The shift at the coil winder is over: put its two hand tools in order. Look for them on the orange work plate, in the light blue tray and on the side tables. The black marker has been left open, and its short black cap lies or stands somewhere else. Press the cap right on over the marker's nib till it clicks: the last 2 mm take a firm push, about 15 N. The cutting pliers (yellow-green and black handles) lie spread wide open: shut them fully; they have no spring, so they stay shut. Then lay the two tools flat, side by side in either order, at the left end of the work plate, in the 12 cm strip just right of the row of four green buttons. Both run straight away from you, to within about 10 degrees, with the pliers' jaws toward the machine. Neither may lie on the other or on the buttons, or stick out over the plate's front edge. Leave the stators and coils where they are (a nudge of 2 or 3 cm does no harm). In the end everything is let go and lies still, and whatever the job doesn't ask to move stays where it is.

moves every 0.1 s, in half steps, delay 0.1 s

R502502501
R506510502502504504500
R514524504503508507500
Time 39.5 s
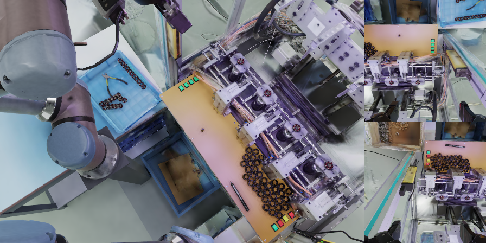C573 R581606223541587528443501582088 L495612348538589525446499584088

R522542510507512512500
R531560515508518517500
R537580520510522521500
R542598527511528527500
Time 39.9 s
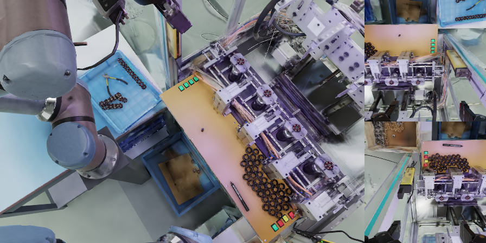C573 R584610224539588528447496585088 L495612348538589525446499584088

R545616534514534530500
R542634542513538535500
R539652550512542537500
R531668559510546540500
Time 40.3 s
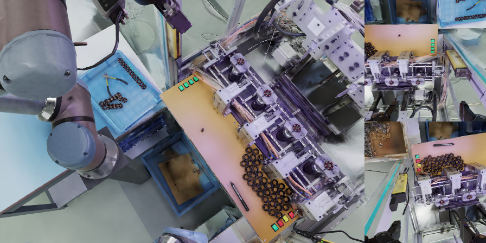C573 R589623227531591528460486591088 L495612348538589525446499584088

R522684565509550542500
R509696570505552544500
R495706576502556544500
R477712578499558545500
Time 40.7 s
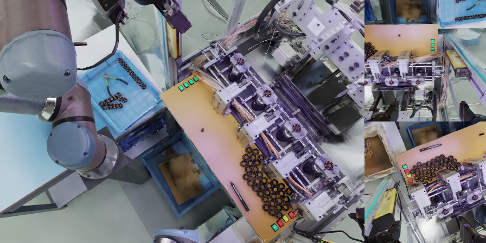C573 R592645235521594526482477596088 L495612348538589525446499584088

R461716577495558544500
R445718576491560542500
R428718573488560540500
R414714565485560538500
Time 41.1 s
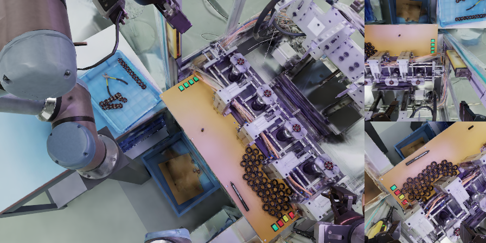C573 R589670244508597521510478597088 L495612348538589525446499584088

R399706558482560534500
R389696549479558532500
R381686539477556528500
R379672528476552525500
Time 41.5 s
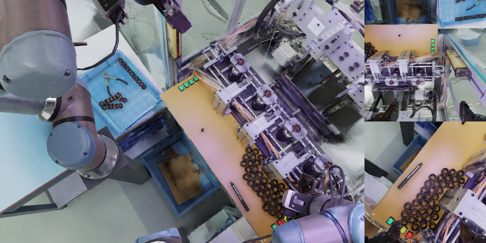C573 R578695252498599514537488592088 L495612348538589525446499584088

R377658520476550522500
R379642509476546518500
R385626504477542513500
R394610497478538512500
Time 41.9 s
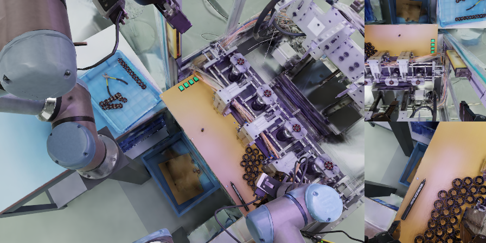C573 R563715255490599505556501583088 L495612348538589525446499584088

R405594492480534508500
R419576492483528508500
R434560490485522505500
R452542493489516502500
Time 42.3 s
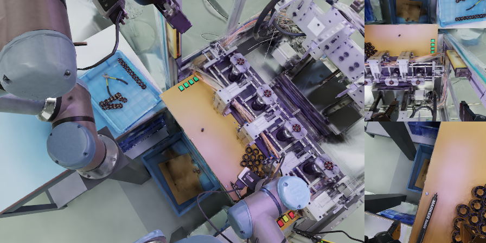C573 R551727254486599499567510573088 L495612348538589525446499584088

R470526495493510503500
R482514498497506501500
R491508499
R496504499
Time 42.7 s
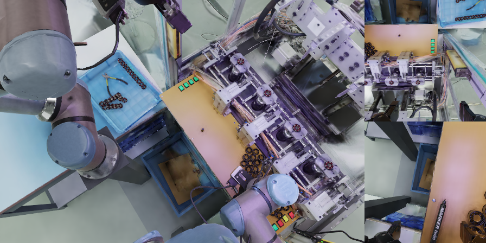C573 R547731253485599496571514569088 L495612348538589525446499584088

hold
L504504501
L517516499499496502500
L536538500498492503500
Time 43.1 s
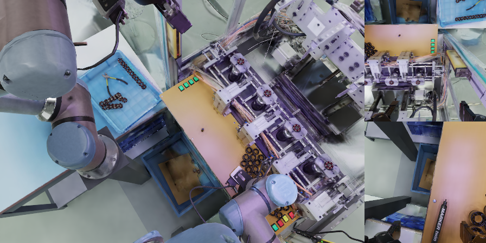C573 R547731253485599496571513569088 L495612348538589525446499584088

L560564496496488507500
L582594492495482508500
L603622486495478511500
L616650476495472511500
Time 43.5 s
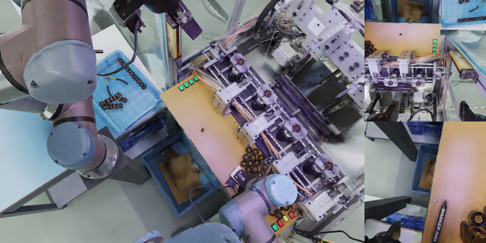C573 R547731253485599496571513569088 L501618348535590525442499581088

L626676465497468512500
L627700452498464513500
L623720440503460514500
L591674449503470509500
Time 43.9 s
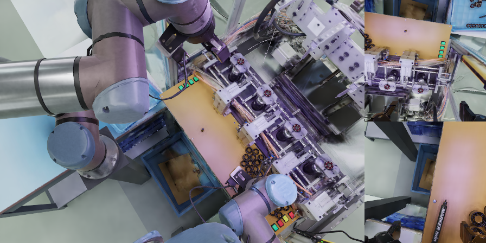C573 R547731253485599496571513569088 L516638344526592528432498573088

L580684440506468509500
L569694431510468507500
L561716418514464504500
L548732409519462503500
